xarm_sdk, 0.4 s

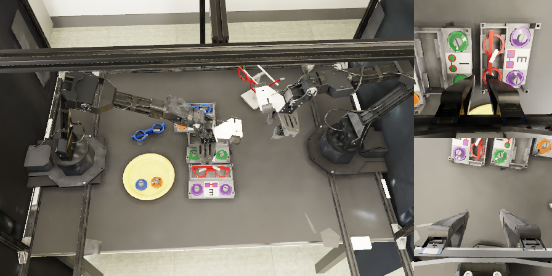R -31 -192 228, -5 35 -94, 99 10 -1, 51. L -44 -2 105, -2 -17 -99, -100 4 1, 17. Camera -628 38 1175, 52 -3 -86, -5 -100 0
right.set_servo_cartesian([-31.1, -191.9, 228.5, -179.4, -20.4, 95.8])
right.set_gripper_position(680)
left.set_servo_cartesian([-43.9, -1.8, 104.6, 179.2, -9.9, -92.1])
left.set_gripper_position(224)

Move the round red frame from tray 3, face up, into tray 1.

right.set_servo_cartesian([-31.1, -192.1, 228.4, -179.4, -20.4, 95.8])
right.set_gripper_position(692)
left.set_servo_cartesian([-58.1, -5.4, 95.1, 179.5, -10.6, -92.7])
left.set_gripper_position(219)
